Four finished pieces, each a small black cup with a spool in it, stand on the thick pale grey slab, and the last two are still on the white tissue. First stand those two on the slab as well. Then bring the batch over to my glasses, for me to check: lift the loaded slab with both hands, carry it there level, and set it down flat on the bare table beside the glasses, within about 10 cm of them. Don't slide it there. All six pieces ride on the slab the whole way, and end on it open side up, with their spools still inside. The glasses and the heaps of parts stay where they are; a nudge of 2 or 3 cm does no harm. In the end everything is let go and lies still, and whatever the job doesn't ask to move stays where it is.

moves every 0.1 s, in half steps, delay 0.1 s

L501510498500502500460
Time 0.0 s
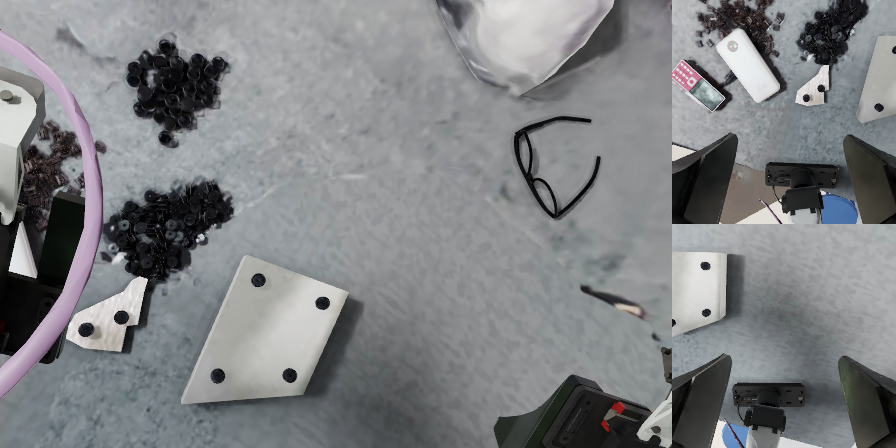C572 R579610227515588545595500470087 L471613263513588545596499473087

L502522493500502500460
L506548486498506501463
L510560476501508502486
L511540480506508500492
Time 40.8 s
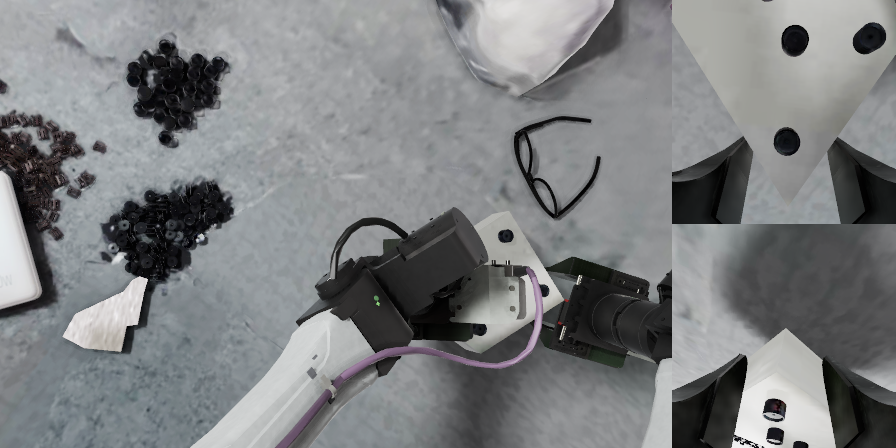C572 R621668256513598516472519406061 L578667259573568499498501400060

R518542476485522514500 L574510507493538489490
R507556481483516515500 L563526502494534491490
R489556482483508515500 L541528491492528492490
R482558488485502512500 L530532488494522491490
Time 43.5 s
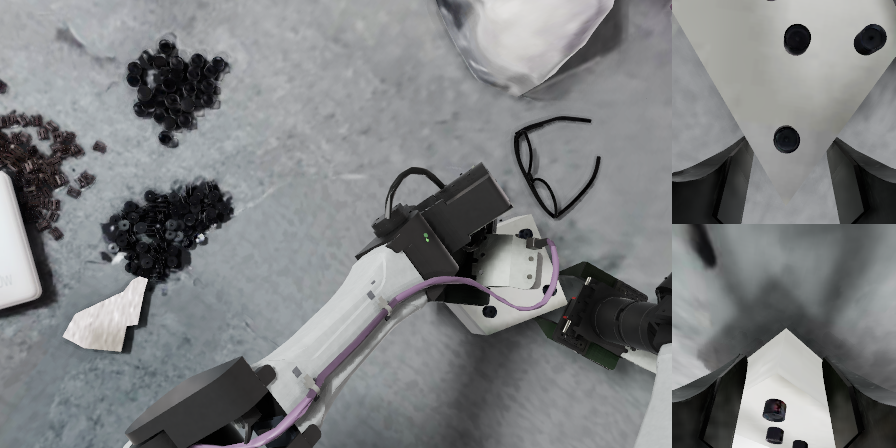C572 R632682255510599511456514411061 L590680266570570485483496402059

R488518495492496500500 L520506488501514489490
R488518495492496500500 L520506488501514489490
R490524494492496500500 L522512488501514489490
R493528496492496500500 L524518489501514489490
R495532495492496500500 L526522489501514489490
R495534495492496500500 L526524489501514489490
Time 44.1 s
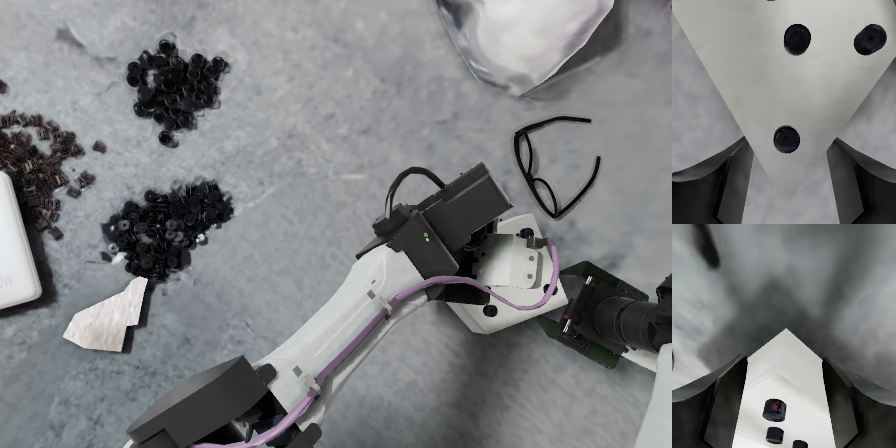C572 R633682255510599511456514411061 L590681266570569485483496402059

R495530495492496500500 L524520487501514489490
R492528494492496500500 L523518485501514489490
R504518493494498502523 L512512492499506496526
R516506491499500502523 L503506497498500501526
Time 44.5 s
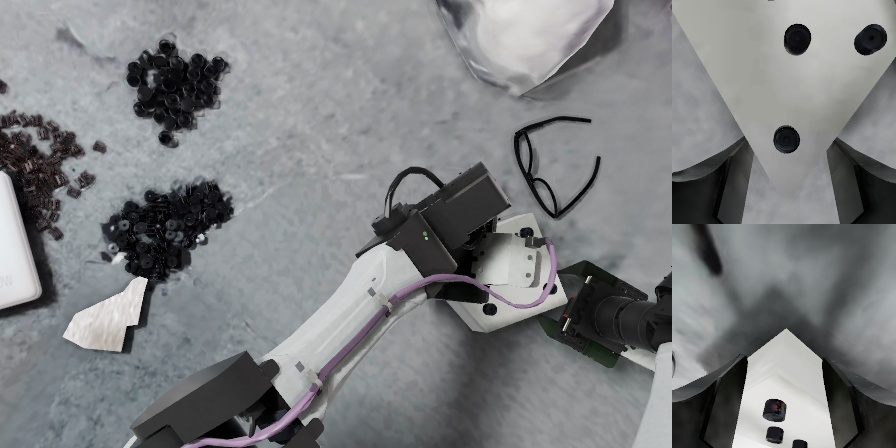C572 R633683256510599511456515411064 L591682267571569486483497402062

R518506491498500499519 L498508494497500503522
R530504490497500490500 L485526483492500510500
R530506488495500489500 L480532481493502512500
R532506489494502487500 L480532481493502512500
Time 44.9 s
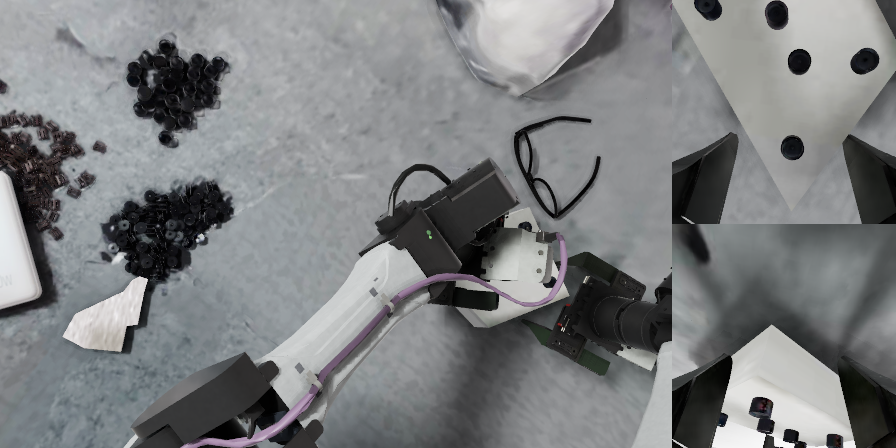C572 R631683256504599513456513411086 L594678269574566488484500401086

R532506489494502485500 L480532481493502512500
R534508489494502485500 L480532481493502512500
R534502489494502485500 L480524481493502512500
R534494489496502485500 L478516481492502510500
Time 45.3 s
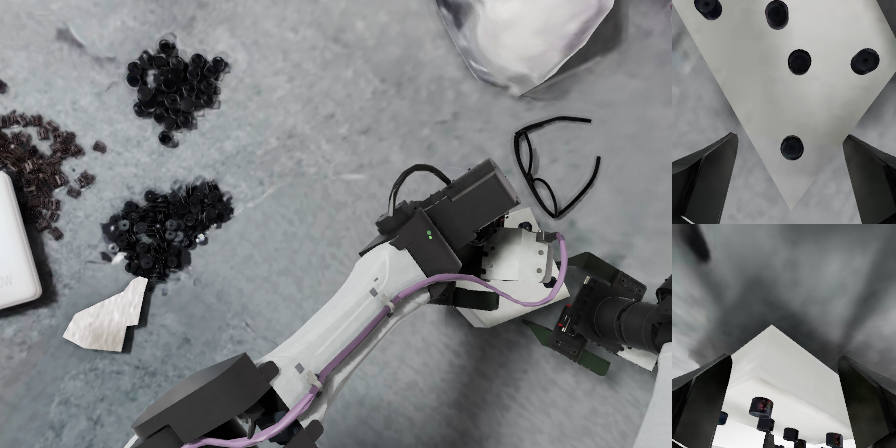C572 R631683256503599513456513411086 L594678268574566488484500401086

R537470490499502482500 L473494485492502510500
R539448491503504481500 L468472488492502510500
R543416490504504478500 L458438491492502510500
R547384489508504475500 L451408495494502510500
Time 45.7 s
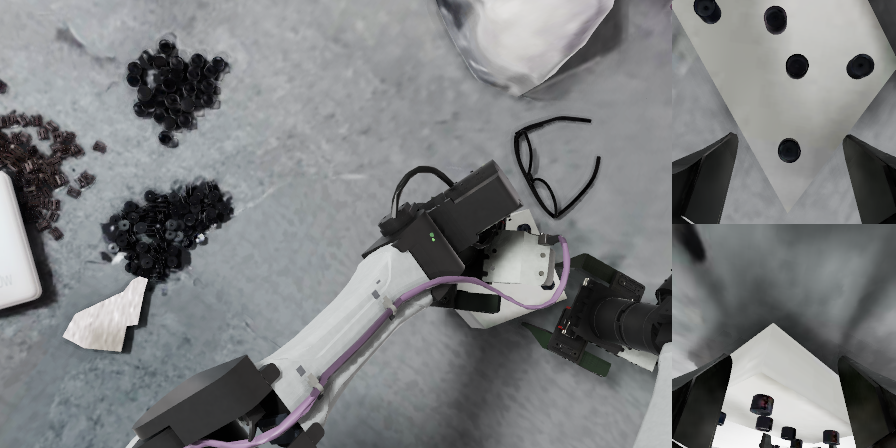C572 R631683255502599512458512410086 L594677268574566487484499401086

R547360489509506473500 L439390496494502510500
R540350487510508475500 L428380493494502510500
R531358485508508475500 L422392494494502510500
R524374483506508478500 L420412495492502510500
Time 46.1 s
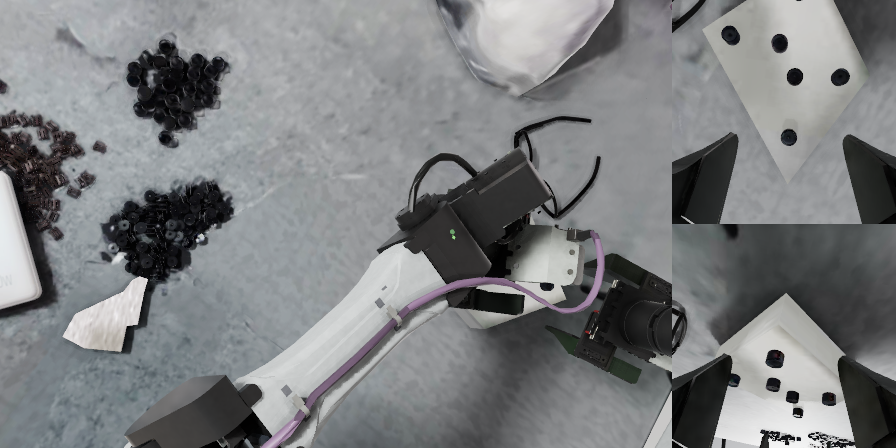C572 R633669255505599515459515410086 L593663268574566488484501401086

R522402484505508480500 L427444491491504511500
R525420485504508482500 L436466484489504511500
R528438488503508481500 L445482482489504511500
R533452491505508480500 L454482482490504509500
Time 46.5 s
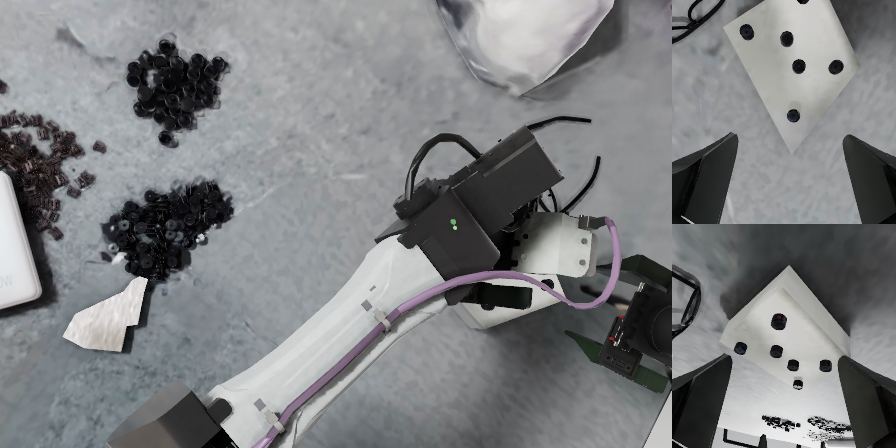C572 R632659254506599515460517410086 L589655269574567489485501401086

R533470491504508482500 L459480486491504506500
R536470494504508482500 L461478488493504506500
R536470494504508482500 L461476488493504506500
R536470496505510480500 L461478488493504506500
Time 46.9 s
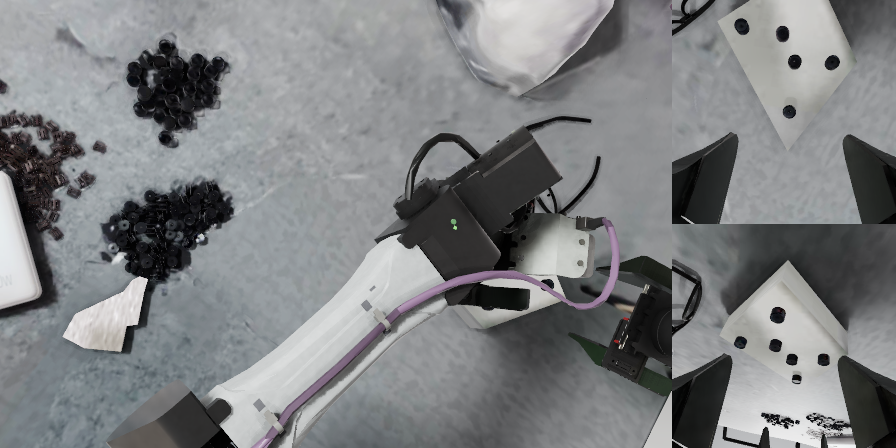C572 R631657253506599515460516410086 L588655269573568488484499401086

R534474497504508482500 L464482489493504506500
R529476500504508482500 L473486491495504504500
R524478506505506486500 L485496490495502504500
R517482508505504488500 L493506489
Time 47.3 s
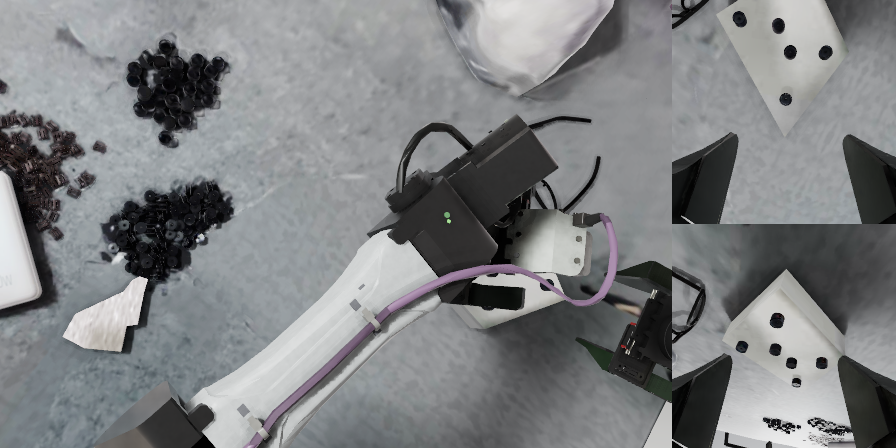C572 R634656251510599514459517410086 L584651269572568486483498401086

R510488506504502493500 L498510492
R505494505 L501510496
L501508498
R496510499 L502508499
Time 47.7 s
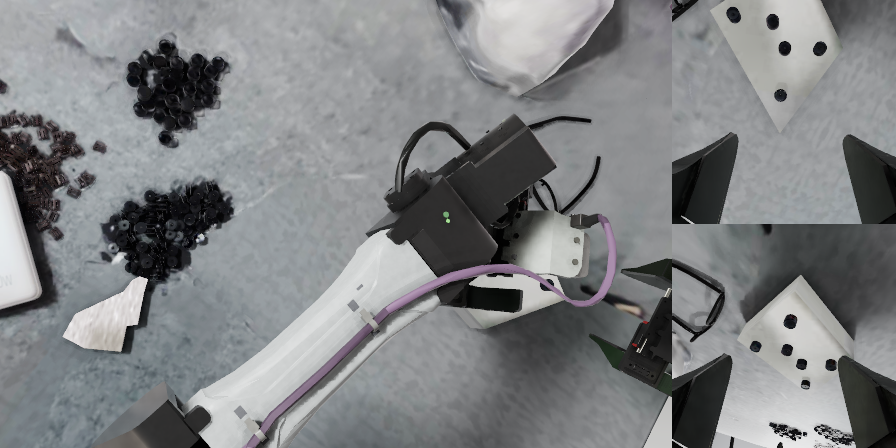C572 R636653253515597517459522412086 L583651268571569485483496402086

R496514499 L502508499
R496512499 L502508499
R496508499 L502508499
R496508501 L502506499
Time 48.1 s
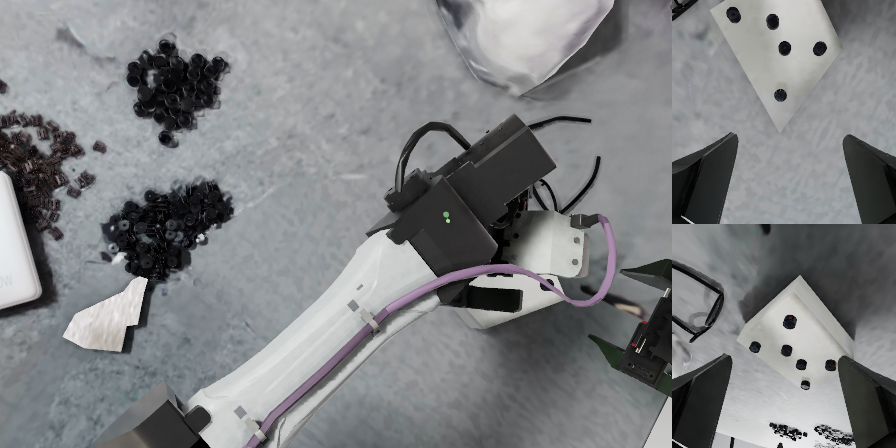C572 R636653252515597517458521412086 L583651268571569485483496402086

R498506501 L502506499
R498504501 L502506501
R498504501 L501506502
R498504501 L501506502
R498504501 L501506502
R498504501 L502506501
R498504501 L502506501
R498504501 L502506499
L501506502
L501506502
L501506502
L501506502
L501506502
L502504501
L502506499
L500504500
L501504502
L500506500
